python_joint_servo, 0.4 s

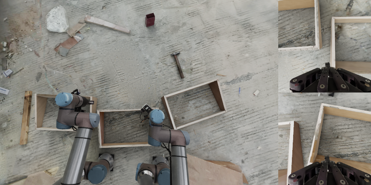R joints 86 -96 117 -110 -90 -17, 428 -133 181, 0 0 -100, -25 97 0, 0. L joints 89 -88 105 -109 -92 -1, 504 357 210, 4 -4 -100, -1 100 -4, 0. Camera 439 -37 1120, 18 1 -98, 5 -100 0
right.servo_j([1.508, -1.676, 2.039, -1.923, -1.566, -0.304])
right.gripper.move(0.000)
left.servo_j([1.553, -1.529, 1.828, -1.900, -1.601, -0.014])
left.gripper.move(0.000)

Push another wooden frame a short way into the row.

left.servo_j([1.253, -1.784, 2.120, -1.896, -1.572, -0.314])
